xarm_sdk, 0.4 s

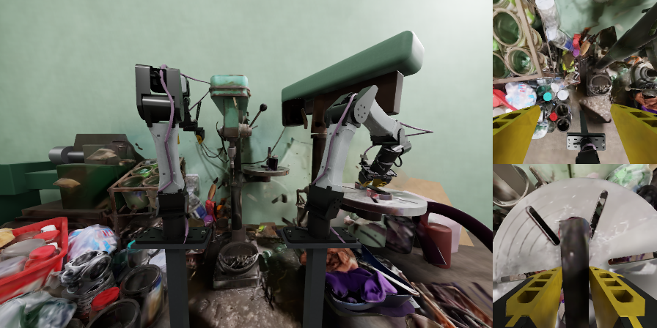R 213 -552 486, 49 -6 -87, -17 -98 -3, 34. L 276 272 680, 46 2 -89, 3 -100 -1, 94. Camera -416 2 655, 99 0 -12, 0 -100 0
right.set_servo_cartesian([213.3, -552.2, 485.9, -178.0, -29.3, -11.0])
right.set_gripper_position(310)
left.set_servo_cartesian([276.2, 271.7, 679.6, -179.3, -27.4, 1.3])
left.set_gripper_position(850)

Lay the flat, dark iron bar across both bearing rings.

right.set_servo_cartesian([214.0, -553.4, 489.5, -178.9, -30.0, -10.6])
right.set_gripper_position(85)
